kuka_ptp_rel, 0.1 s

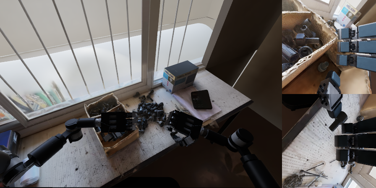R joints 93 -66 -78 -77 -65 -62 64, 439 -184 56, 25 5 -97, -86 -44 -25, 11, tips -113 -70 127, -101 -102 124, -64 -101 117, -42 -121 111. L joints -97 -60 -74 67 -126 -70 -35, 455 83 76, 48 -11 -87, 52 -77 38, 23, tips -113 70 127, -94 95 127, -73 115 123, -50 133 117. Torso joints 10. Base. Camera 40 1 779, 71 0 -71, 0 -100 0

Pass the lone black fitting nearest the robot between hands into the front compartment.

R: PTP_REL {A1 -0.03, A2 0.02, A3 0.00, A4 -0.15, A5 -0.03, A6 0.06, A7 0.07}
R: GRIP(10.2)
L: PTP_REL {A1 0.03, A2 0.09, A3 0.00, A4 0.53, A5 -0.02, A6 0.18, A7 -0.16}
L: GRIP(22.6)
